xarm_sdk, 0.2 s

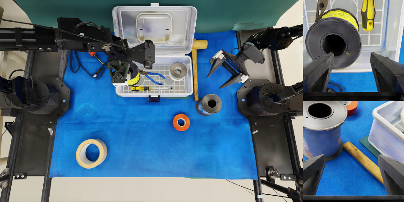R 74 -253 83, -65 67 -37, 67 73 15, 62. L 88 104 134, -1 -11 -99, -100 1 0, 39. Camera -139 10 680, 21 0 -98, 1 -100 0
right.set_servo_cartesian([74.2, -252.5, 82.9, 157.5, -66.6, 158.5])
right.set_gripper_position(838)
left.set_servo_cartesian([87.7, 104.0, 133.9, 179.7, -6.5, -90.3])
left.set_gripper_position(531)

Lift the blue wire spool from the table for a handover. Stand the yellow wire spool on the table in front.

right.set_servo_cartesian([50.2, -266.3, 74.1, 170.3, -72.1, 147.5])
right.set_gripper_position(847)
left.set_servo_cartesian([87.7, 104.0, 133.9, 179.9, -6.5, -90.4])
left.set_gripper_position(535)
